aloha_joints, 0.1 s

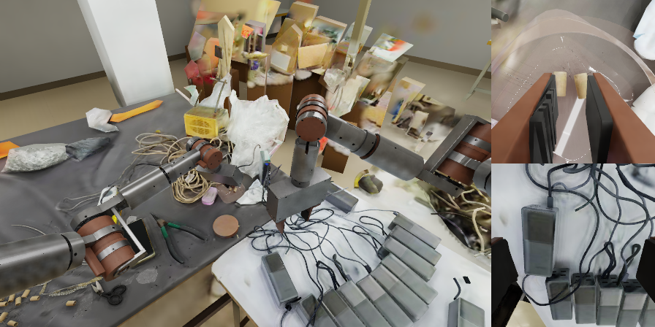R joints -19 77 32 -85 67 113 48, 520 -125 178, 0 0 -100, 44 -90 0, 72. L joints -140 -103 125 -45 -18 66 -23, 791 54 43, 33 -30 -90, -42 -90 14, 16. Torso joints 503. Base. Camera 152 0 691, 76 -1 -65, -2 -100 -1
[-2.440, -1.790, 2.179, -0.792, -0.319, 1.153, -0.396, 0.22, -0.336, 1.352, 0.563, -1.477, 1.176, 1.967, 0.842, 1.00, 0.503, 0.000, 0.000, 0.000]

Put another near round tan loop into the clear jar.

[-2.434, -1.782, 2.179, -0.847, -0.319, 1.195, -0.403, 0.22, -0.336, 1.352, 0.563, -1.477, 1.176, 1.967, 0.842, 1.00, 0.503, 0.000, 0.000, 0.001]
